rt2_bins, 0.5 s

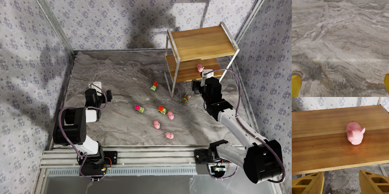R 355 -241 191, 90 4 -43, 4 -100 -1, 41. L 381 325 61, 87 4 -49, 4 -100 -2, 93. Camera -149 33 951, 48 1 -88, -1 -100 -2

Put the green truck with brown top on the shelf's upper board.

0 113 153 92 128 140 74 139 128 128 128 128 128 128 0
